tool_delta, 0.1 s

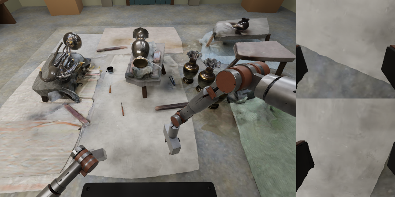R 125 833 343, 0 100 -1, 24 -1 -97, 72. L -302 838 262, -8 98 18, 94 1 33, 72. Base. Camera 959, 0 75 66, 100 0 0

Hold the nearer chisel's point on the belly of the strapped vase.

R500500500500500500500 L500500500500500500500 B510499499
